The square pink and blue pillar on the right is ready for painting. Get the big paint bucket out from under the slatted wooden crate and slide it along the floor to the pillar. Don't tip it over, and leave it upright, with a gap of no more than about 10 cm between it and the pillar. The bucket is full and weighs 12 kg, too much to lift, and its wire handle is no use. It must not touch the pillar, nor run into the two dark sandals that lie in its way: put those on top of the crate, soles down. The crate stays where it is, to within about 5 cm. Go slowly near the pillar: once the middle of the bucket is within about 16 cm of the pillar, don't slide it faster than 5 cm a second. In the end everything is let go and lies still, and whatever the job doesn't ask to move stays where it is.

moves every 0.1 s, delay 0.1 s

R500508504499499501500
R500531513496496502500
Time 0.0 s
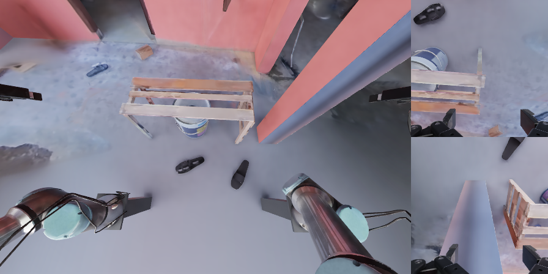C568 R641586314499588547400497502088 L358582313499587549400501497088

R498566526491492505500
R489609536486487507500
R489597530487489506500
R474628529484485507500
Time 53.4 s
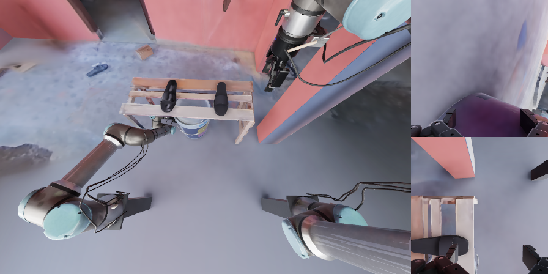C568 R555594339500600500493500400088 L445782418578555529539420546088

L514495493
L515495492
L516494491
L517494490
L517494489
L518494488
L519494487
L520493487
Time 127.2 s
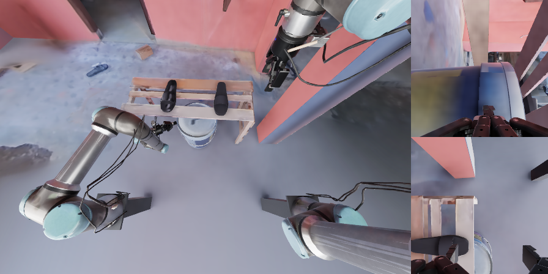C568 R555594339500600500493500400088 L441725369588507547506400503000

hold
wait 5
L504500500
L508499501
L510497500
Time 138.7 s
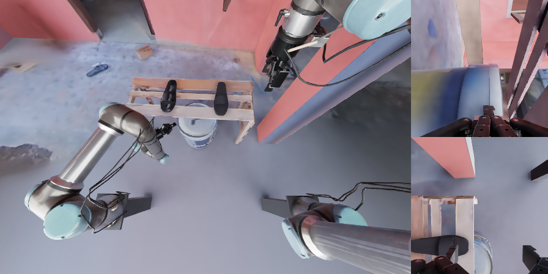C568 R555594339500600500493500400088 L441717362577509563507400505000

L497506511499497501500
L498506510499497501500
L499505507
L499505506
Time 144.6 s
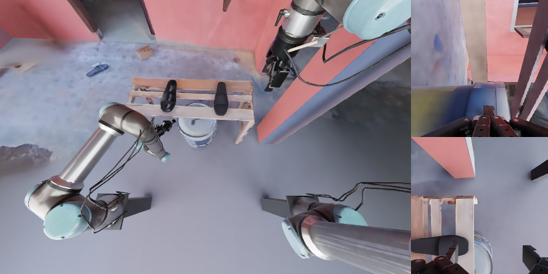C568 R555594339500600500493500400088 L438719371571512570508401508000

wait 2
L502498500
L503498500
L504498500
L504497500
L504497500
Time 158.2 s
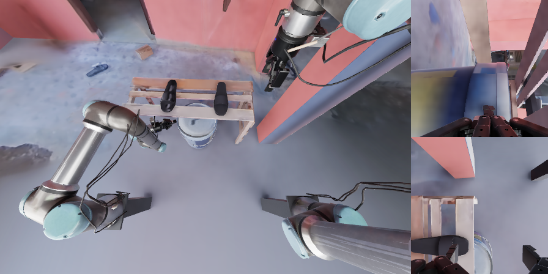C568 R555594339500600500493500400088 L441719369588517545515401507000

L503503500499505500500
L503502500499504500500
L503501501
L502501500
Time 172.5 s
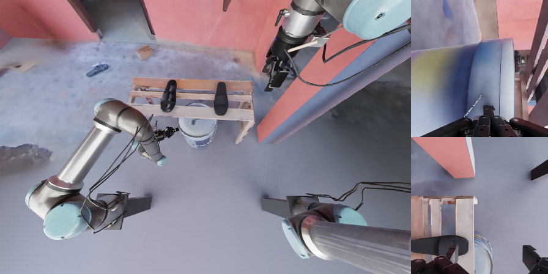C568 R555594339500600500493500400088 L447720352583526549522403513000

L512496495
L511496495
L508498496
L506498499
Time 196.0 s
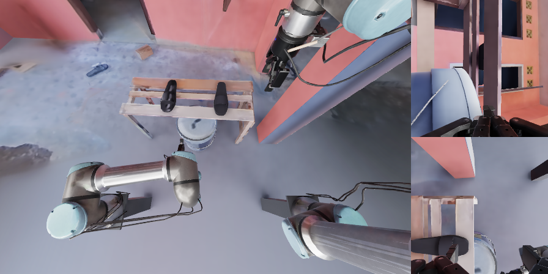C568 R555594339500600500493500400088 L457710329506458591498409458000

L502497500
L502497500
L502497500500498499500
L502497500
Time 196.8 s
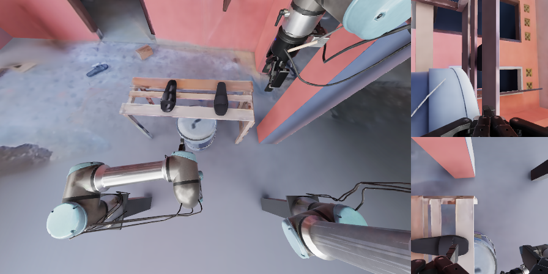C568 R555594339500600500493500400088 L458709329503458590498409458000

L500499503
L499499503
L499499502
L499499502
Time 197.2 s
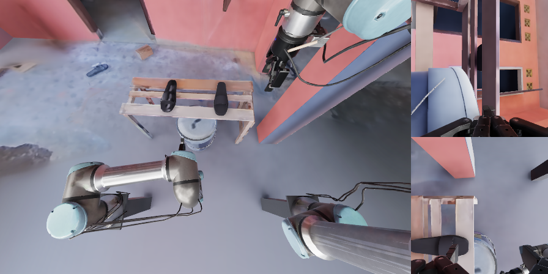C568 R555594339500600500493500400088 L458709329503458591498409458000

L499499502
L499499503
L500500500
L500500500
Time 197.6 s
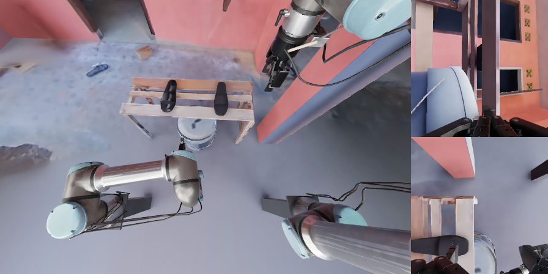C568 R555594339500600500493500400088 L458708330503458591498409458000

hold
hold
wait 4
R500500500500500500486 L498502499500499504500
R500500500500500500486 L496504499500498508500
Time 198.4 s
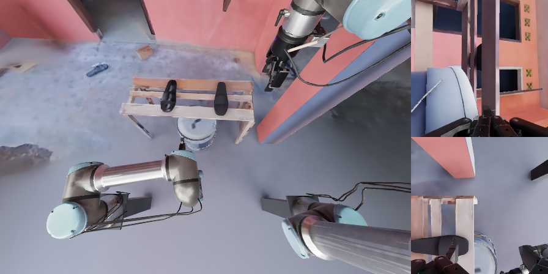C568 R555594339500600500493500400088 L458708330503458590498409458000

R500500500500500500471 L492507501499500509500
R500500500500500500471 L488510502499502508500
R500500500500500500479 L485512504498504506500
R500500500500500500485 L482514505498506505500
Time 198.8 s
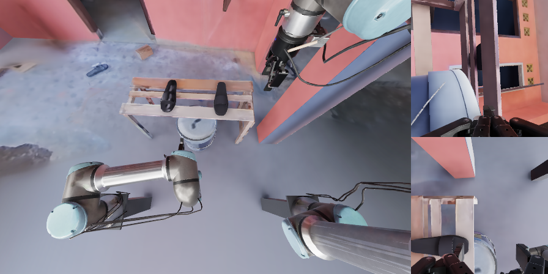C568 R555594339500600500493500400069 L456710330506458591504409458000

R500500500500500500494 L481514505497507504500
L481515505497507504500
L484512505497506503500
R500500500500500500486 L484513506496506502500
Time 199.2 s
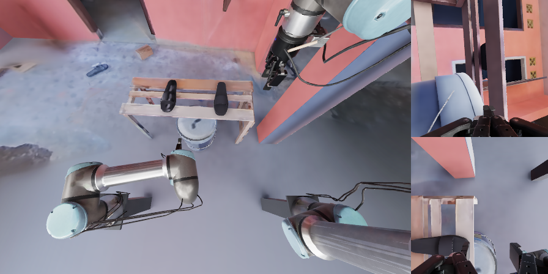C568 R555594339500600500493500400059 L452713331512460591505409460000

R500500500500500500486 L484513507496506501500
R500500500500500500485 L484514508495507501500
L483514508494507500500
R500500500500500500493 L482515509494507500500
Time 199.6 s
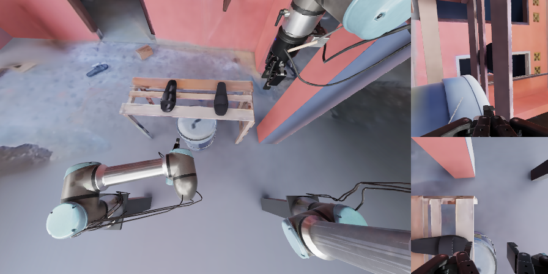C568 R555594339500600500493500400048 L448716332518464591504407462000

L482515509494508500500
L484514508494507500500
R500500500500500500486 L484514509494506501500
R500500500500500500486 L484514509493505501500
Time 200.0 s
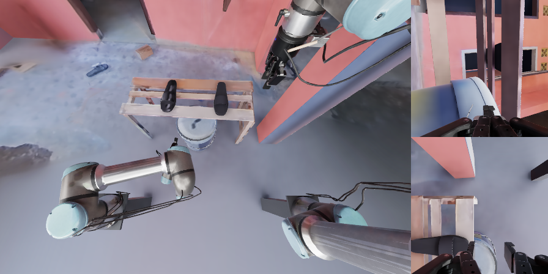C568 R555594339500600500493500400044 L444719334524468592502406467000

R500500500500500500486 L484514511493505502500
L484515511492505502500
R500500500500500500494 L484515512492505502500
L484516512492504503500
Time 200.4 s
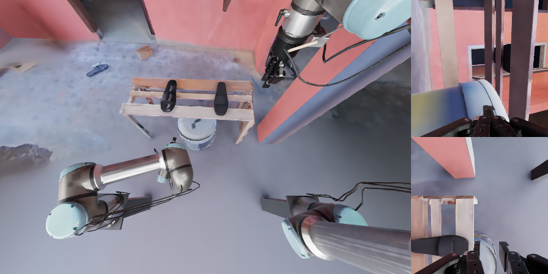C568 R555594339500600500493500400030 L440723337529475592502404473000

L484515512492504502500
R500500500500500500485 L487516513492504502500
R500500500500500500485 L489516514492503502500
R500500500500500500485 L491517516492503502500
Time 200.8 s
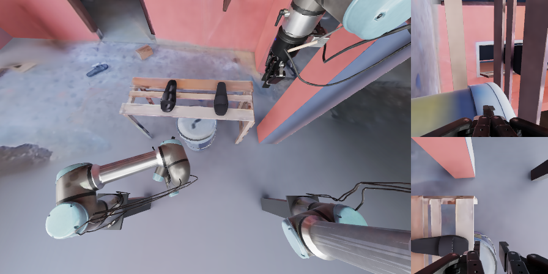C568 R555594339500600500493500400030 L437726339532480593503402478000

L492517517492503502500
R500500500500500500494 L493517518491503502500
L493518518491503502500
L494515515492502502500
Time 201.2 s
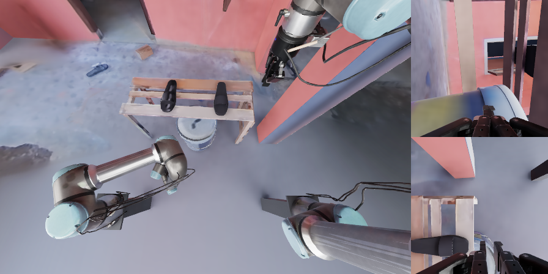C568 R555594339500600500493500400015 L435731343535487593504401485000

R500500500500500500485 L495514515493503500500
R500500500500500500485 L495514515493503498500
R500500500500500500485 L496514516493504496500
L495515518492505495500
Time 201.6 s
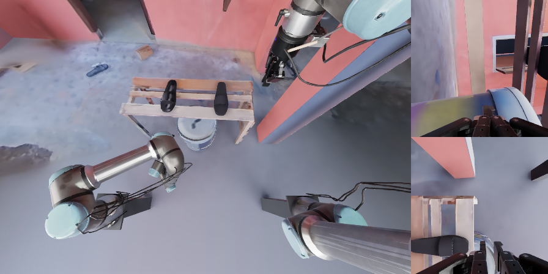C568 R555594339500600500493500400011 L434735346537494593505400491000

R500500500500500500493 L495516518492505495500
L495516518492505495500
L495516518492505496500
L496516518492505496500
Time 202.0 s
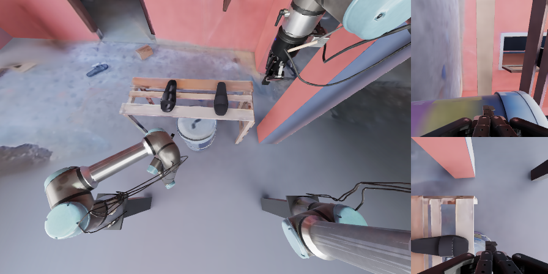C568 R555594339500600500493500400000 L433739351542499591500400499000

L496516518492505497500
L497516519492504497500
L497516519492504497500
L497516519492504497500
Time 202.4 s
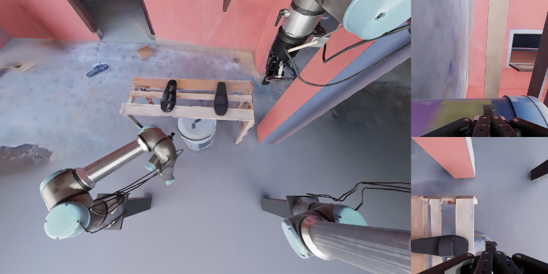C568 R555594339500600500493500400000 L432743355545504589498400506000

L498514518492504497500
L498513518493504497500
L499513518493504498500
L499514519493504498500
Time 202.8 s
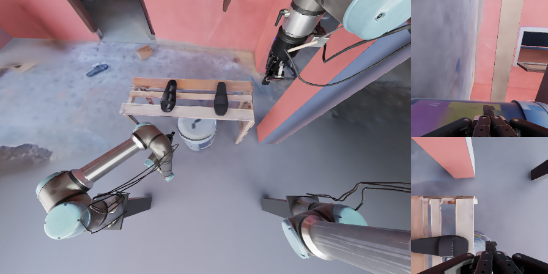C568 R555594339500600500493500400000 L431747359549509587496401513000

L500514520493505498500
L500515520493505498500
L500515520493505499500
L500515520493505499500
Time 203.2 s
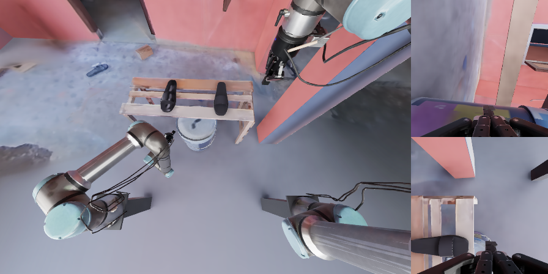C568 R555594339500600500493500400000 L431751363552514584496402519000

L500511517494503499500
L502511517495504499500
L503510518495505500500
L504511519495506500500
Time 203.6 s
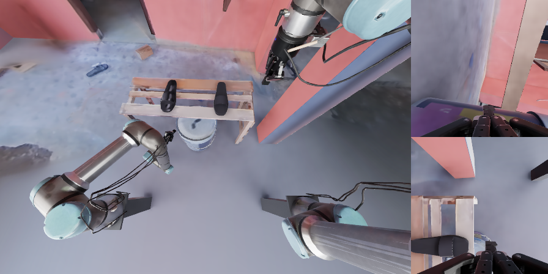C568 R555594339500600500493500400000 L431755367556518581496403524000

L505511520495506501500
L506512521496507501500
L506512521496507501500
L506512521496507501500
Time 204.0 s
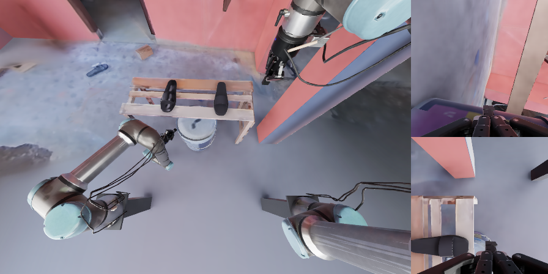C568 R555594339500600500493500400000 L433758371560522577498404529000

L505509518497506501500
L506509517497506501500
L507509517497507501500
L509509518497508501500
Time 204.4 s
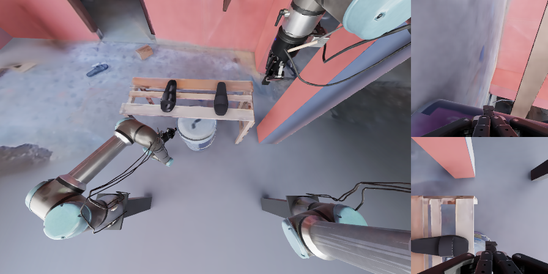C568 R555594339500600500493500400000 L434762375564525573501405532000

L510510519498508502500
L510511519498509502500
L510511520498509502500
L509511517498508502500
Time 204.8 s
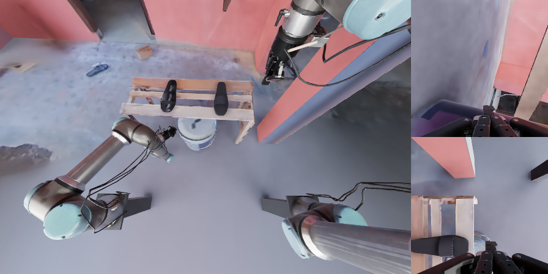C568 R555594339500600500493500400000 L436764379568527568504406534000

L510511516498508502500
L510512515498508502500
L512512515498509502500
L512513516497509502500
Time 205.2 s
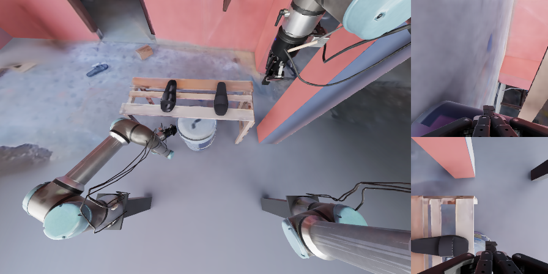C568 R555594339500600500493500400000 L439767382572530563508407535000

L513513516497510503500
L513513516497510503500
L510511513498508502500
L511510513499508502500
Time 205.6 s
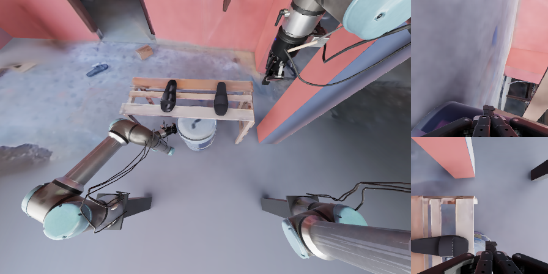C568 R555594339500600500493500400000 L443770386577533555514408537000

L512510513499508502500
L514510513499509502500
L515511513499510503500
L516511513499511503500
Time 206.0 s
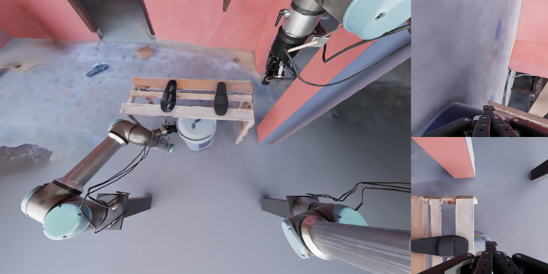C568 R555594339500600500493500400000 L446773389580535549518409536000

L514510513499510502500
L516509512499511502500
L517508512500511502500
L517508511500512501500
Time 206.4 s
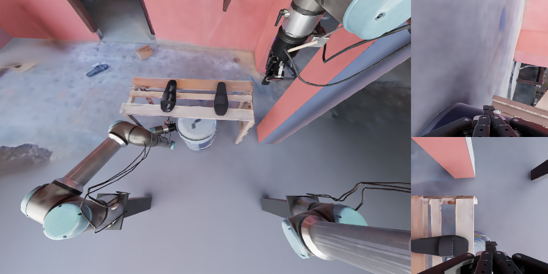C568 R555594339500600500493500400000 L449775391583537542522409536000

L517507511500512501500
L516506510500512501500
L513505509500509501500
L513504507500509501500
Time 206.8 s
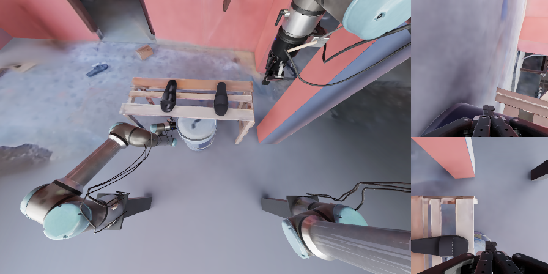C568 R555594339500600500493500400000 L454777394586538533527410533000

L512503506500508501500
L512503506501508501500
L511503505501508500500
L510502505501507500500
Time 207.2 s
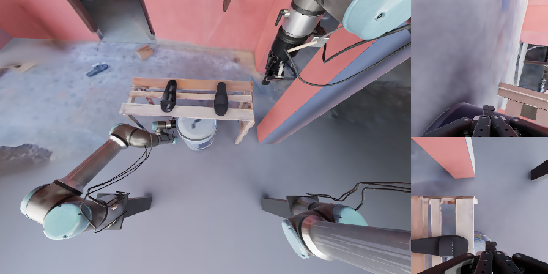C568 R555594339500600500493500400000 L457778395588539527530410531000

L509502504501507500500
L508502504500506500500
L507502504500505500500
L507502504500505500500
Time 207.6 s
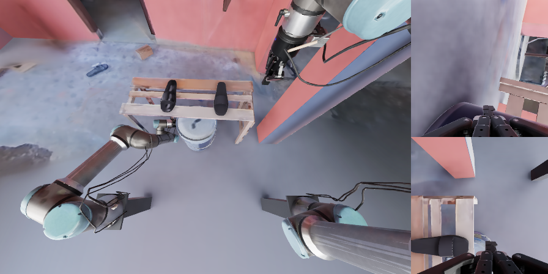C568 R555594339500600500493500400000 L460779396590538522532410529000

L506501503500504500500
L505501503500504500500
L504500502
L504500502501503501500
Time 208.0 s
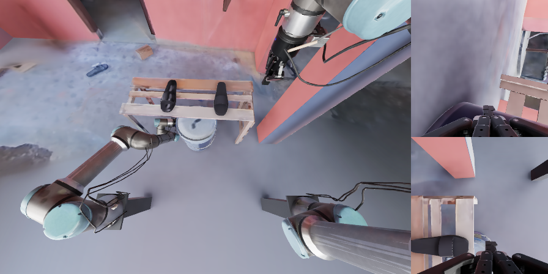C568 R555594339500600500493500400000 L461779397590538518533410528000

L503501502
L504501502501502501500
L504500502501502500500
L504500502500503500500
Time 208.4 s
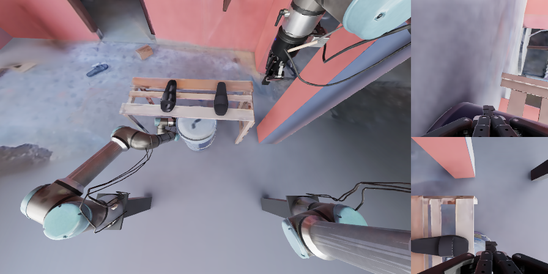C568 R555594339500600500493500400000 L462780397591539516534410527000

L504500502
L504501502
L504501502500503500500
L504501501
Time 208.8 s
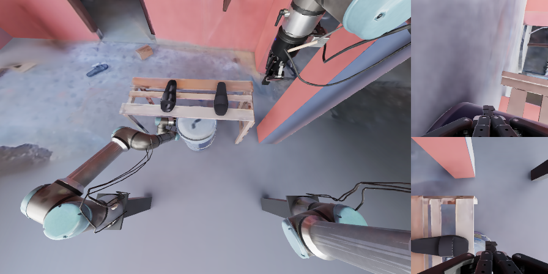C568 R555594339500600500493500400000 L463780397591539515534410526000

L504501501
L503500501501503500500
L503500501
L502500501
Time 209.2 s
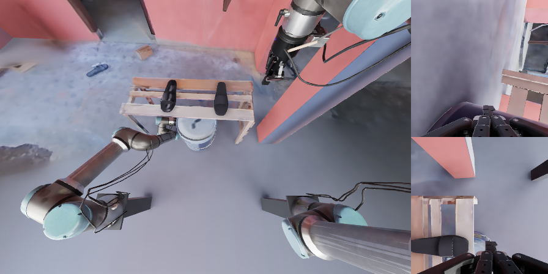C568 R555594339500600500493500400000 L464780397591539513535410526000

hold
hold
hold
hold
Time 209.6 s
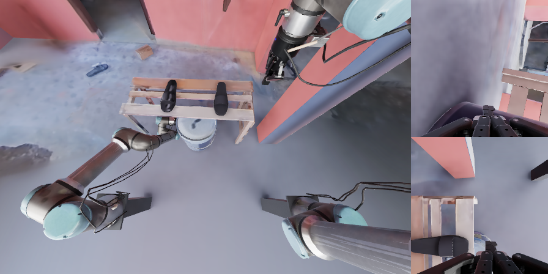C568 R555594339500600500493500400000 L464780397591539512535410525000

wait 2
R499503501
R495511504500502498500
R488523508500504495500
R479538513500506492500
R469554516500508489500
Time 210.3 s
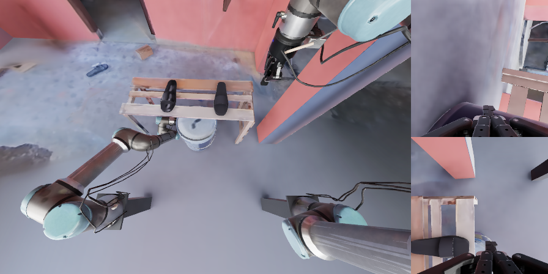C568 R554597340501600500492500400000 L464780397591539512535410524000

R459570518501511486500
R449586518502513483500
R440600515505514480500
R432613510508515478500
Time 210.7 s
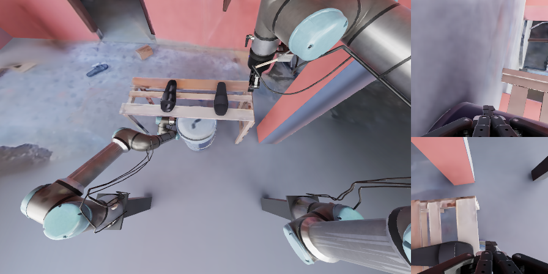C568 R543615345514599500482503402000 L464780397591539512535410524000

R446590505507511483500
R442597499510511482500
R438605492513512482500
R450585492511509485500
